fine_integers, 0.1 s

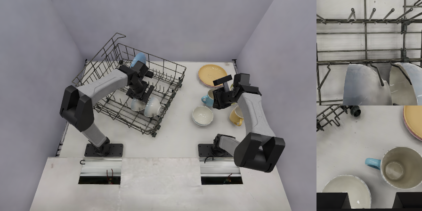R 213 -302 125, 44 31 -84, 45 -89 -9, 18. L 248 117 117, 20 -20 -96, -46 -88 8, 74. Camera -191 10 855, 49 0 -87, 0 -100 0
21284,-30184,12525,-27591,-6214,-7592,1810,24787,11672,11676,28901,-6945,3663,7400

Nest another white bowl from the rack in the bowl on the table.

21283,-30182,12524,-27571,-6214,-7596,1852,24706,11632,11589,28865,-7040,3652,5017
